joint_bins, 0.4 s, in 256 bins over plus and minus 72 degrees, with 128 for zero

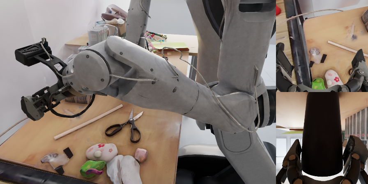R joints -159 98 117 -92 6 -7 76, 345 -224 93, 10 -74 -67, 99 14 -1, 88. L joints 83 -86 -117 -118 61 -33 -69, 458 342 213, 79 -22 -56, -25 -97 3, 121. Camera 132 714 484, 18 -85 -50, -98 -22 1

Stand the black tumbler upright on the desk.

129 129 128 128 129 128 129 99 128 128 128 128 128 128 128 255
